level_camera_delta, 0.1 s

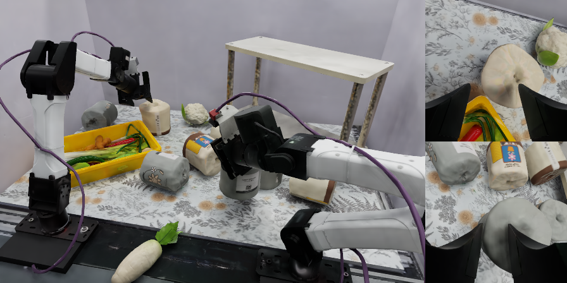R 43 434 624, -44 42 79, 77 -27 57, 36. L -277 458 1071, 20 57 79, 97 -22 -9, 75. Camera 597, 0 52 86, 100 0 0

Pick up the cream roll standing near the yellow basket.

R480453503492493501464 L504509517504500501499
